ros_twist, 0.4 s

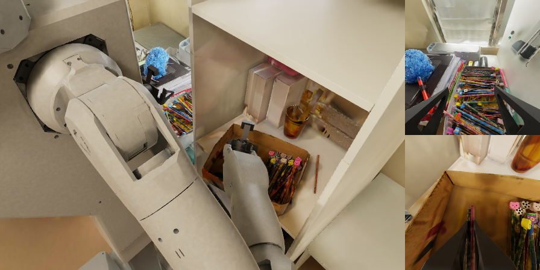R 442 -170 262, 58 33 -74, 45 -89 -4, 13. L 439 257 316, 93 2 -38, 1 -100 -3, 89. Camera -124 -527 1053, 48 48 -73, 70 -71 0

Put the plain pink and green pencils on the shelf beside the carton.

right_twist: {linear: {x: 0.000, y: 0.000, z: 0.087}, angular: {x: 0.00, y: -0.01, z: 0.00}}
right_gripper: {position: 0.000}
left_twist: {linear: {x: 0.000, y: 0.000, z: 0.000}, angular: {x: 0.00, y: 0.00, z: 0.00}}
left_gripper: {position: 0.089}
